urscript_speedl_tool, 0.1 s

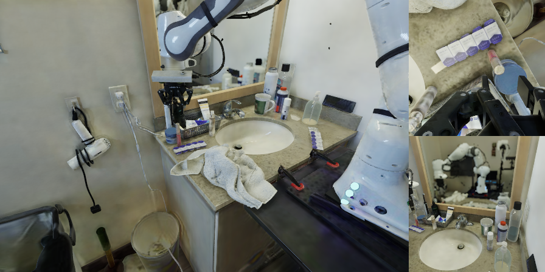R -113 325 754, 1 100 0, -100 1 4, 40. Camera 498, 0 51 86, 100 0 0

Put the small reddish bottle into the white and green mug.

speedl(in_tool([0.004, 0.005, 0.091, 0.00, 0.00, 0.00]), a=5)
rq_move(138)
